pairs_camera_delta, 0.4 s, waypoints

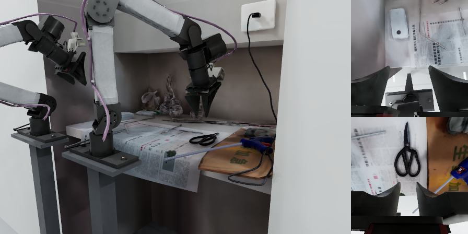R 86 -17 808, 27 84 46, 80 7 -60, 35. L -383 -143 978, 54 45 71, 76 12 -65, 87. Camera 258, 0 -98 -20

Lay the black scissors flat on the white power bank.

R: position x=+10 y=+42 z=+15 rotation rx=-0.8 ry=-2.5 rz=+2.5 grip=-2 | L: position x=+5 y=-1 z=-2 rotation rx=+1.6 ry=+3.5 rz=+0.4
